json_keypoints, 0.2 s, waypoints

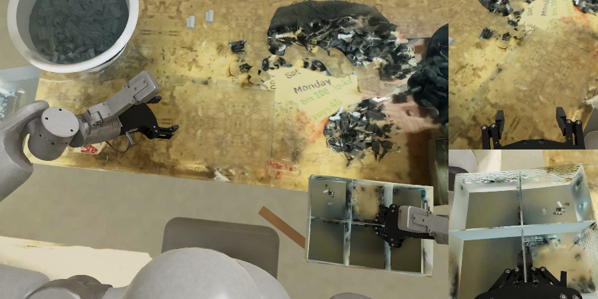R 205 -329 82, 1 72 -70, 100 -1 0, 3. L 388 151 152, 43 -56 -71, -79 -61 0, 70. Camera 151 -7 958, 21 2 -98, 11 -99 0
{"right": {"points": [204.5, -414.6, 165.3, 194.0, -328.5, 81.5, 216.5, -328.7, 81.6]}, "left": {"points": [335.8, 218.5, 236.9, 351.9, 123.8, 152.2, 423.1, 178.7, 152.0]}}

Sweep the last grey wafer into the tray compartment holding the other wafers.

{"right": {"points": [214.2, -404.4, 168.1, 204.9, -318.1, 84.7, 224.9, -318.2, 84.7]}, "left": {"points": [336.0, 218.9, 237.1, 351.9, 123.8, 152.6, 423.6, 179.2, 152.3]}}
